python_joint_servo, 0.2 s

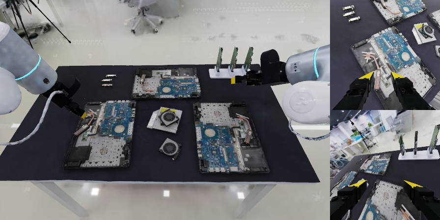R joints 31 -26 -27 124 -13 88 -1, 686 -293 179, 56 50 -66, 30 -86 -41, 85. L joints 7 -22 9 101 36 44 27, 622 348 110, 16 -22 -96, -57 -82 9, 37. Camera 110 11 679, 67 0 -74, -4 -100 -3
right.servo_j([0.544, -0.459, -0.466, 2.160, -0.222, 1.538, -0.024])
right.gripper.move(0.085)
left.servo_j([0.128, -0.378, 0.154, 1.758, 0.621, 0.773, 0.467])
left.gripper.move(0.037)

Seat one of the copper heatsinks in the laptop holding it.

left.servo_j([0.098, -0.415, 0.170, 1.706, 0.675, 0.698, 0.463])
